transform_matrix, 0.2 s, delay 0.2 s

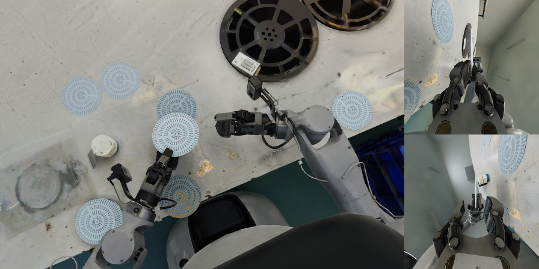R 358 -96 132, 46 88 -11, -24 0 -97, 45. L 331 59 131, 69 -70 -18, 24 0 97, 2. Camera 233 4 859, 15 -6 -99, -39 -92 0
right matrix: 0.855 -0.239 0.460 0.358 -0.472 0.004 0.881 -0.096 -0.212 -0.971 -0.109 0.132; gripper: 0.045
left matrix: 0.677 0.245 0.694 0.331 0.717 -0.004 -0.697 0.059 -0.168 0.970 -0.178 0.131; gripper: 0.002

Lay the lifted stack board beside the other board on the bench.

right matrix: 0.855 -0.239 0.460 0.372 -0.472 0.007 0.882 -0.070 -0.214 -0.971 -0.107 0.129; gripper: 0.044
left matrix: 0.698 0.236 0.676 0.362 0.694 0.008 -0.720 0.024 -0.175 0.972 -0.159 0.131; gripper: 0.000
